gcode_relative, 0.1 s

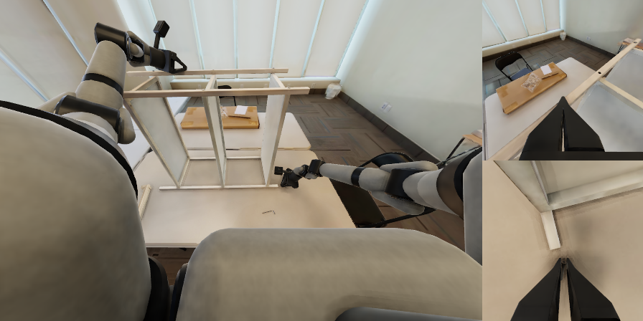R 510 -176 24, 9 38 -92, 98 -21 1, 9. L 732 299 550, 71 -59 -40, -64 -77 0, 0. Base. Camera 65 60 678, 70 1 -71, 0 -100 0

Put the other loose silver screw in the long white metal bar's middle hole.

T1 G91 G1 X-0.1 Y-0.9 Z0.0 A0.0 B0.0 C0.0 S0.0
T2 G91 G1 X-0.1 Y0.9 Z-2.0 A0.0 B-0.1 C0.4 S0.0
